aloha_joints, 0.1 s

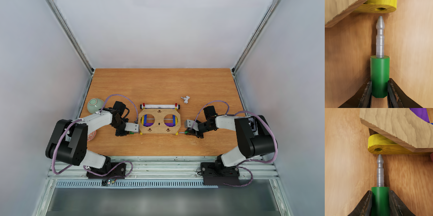R joints 10 91 31 -20 -43 -76, 212 -151 19, 1 70 -71, 100 -2 -1, 17. L joints -14 87 40 -40 13 76, 215 212 20, 0 -23 -97, -100 0 0, 17. Camera -107 4 858, 51 0 -86, 0 -100 0
[-0.244, 1.511, 0.695, -0.694, 0.226, 1.321, 0.19, 0.171, 1.585, 0.544, -0.353, -0.759, -1.321, 0.19]

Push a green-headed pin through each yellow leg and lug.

[-0.244, 1.511, 0.695, -0.694, 0.226, 1.321, 0.00, 0.185, 1.585, 0.541, -0.337, -0.758, -1.305, 0.00]
